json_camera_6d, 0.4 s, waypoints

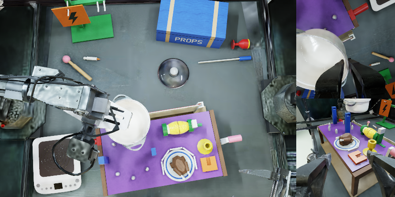R 241 228 712, -94 -29 17, 32 -93 19, 63. L -106 44 705, 0 22 98, -95 -29 7, 6. Camera 949, -1 -21 -98
{"right": {"position": [0.241, 0.228, 0.712], "rotation": [-0.099, -0.232, -0.968, 0.322, -0.928, 0.190], "gripper": 0.063}, "left": {"position": [-0.106, 0.044, 0.705], "rotation": [-0.300, 0.931, -0.210, -0.954, -0.291, 0.071], "gripper": 0.006}}

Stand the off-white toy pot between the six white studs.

{"right": {"position": [0.241, 0.228, 0.712], "rotation": [-0.099, -0.230, -0.968, 0.322, -0.928, 0.188], "gripper": 0.063}, "left": {"position": [-0.102, 0.096, 0.672], "rotation": [-0.467, 0.861, -0.199, -0.884, -0.452, 0.120], "gripper": 0.000}}
